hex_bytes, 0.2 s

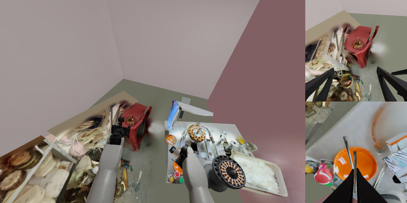R 207 831 221, 1 100 0, 70 -1 71, 5. L -237 723 451, -9 60 79, 99 16 0, 89. Base. Camera 868, 0 70 72, 100 0 0

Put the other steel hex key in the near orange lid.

7E08298087FF801821FFF80080080080080080001C800800800
